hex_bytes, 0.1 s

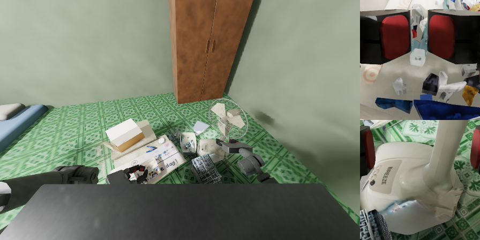R 420 842 559, 2 68 73, 100 -2 -1, 106. L -320 960 333, 59 56 58, 71 0 -71, 3. Base. Camera 995, -1 70 71, 100 1 0

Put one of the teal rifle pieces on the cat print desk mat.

8008008008008008000008298087E4800800800FFF800800800
